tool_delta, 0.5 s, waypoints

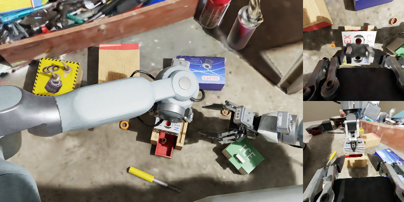R 141 1021 218, -89 42 20, 22 0 98, 70. L 51 1050 230, 0 100 0, 98 0 -20, 72. Camera 1177, 0 97 26, 100 0 0

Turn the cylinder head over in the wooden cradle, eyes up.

R500500500500500500499 L485507506500499500459
